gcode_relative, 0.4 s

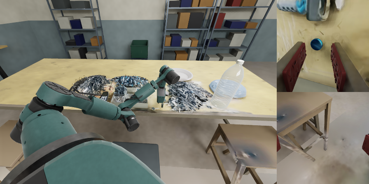R 662 -409 -67, 81 -1 -58, -3 -100 -2, 86. L 640 418 32, 23 20 -95, -72 -62 -30, 25. Base. Head 47 36. Camera 88 43 574, 55 59 -59, 72 -69 -1

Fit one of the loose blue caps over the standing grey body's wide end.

T2 G91 G1 X4.2 Y4.9 Z4.6 A-6.6 B7.0 C-0.3 S26.4
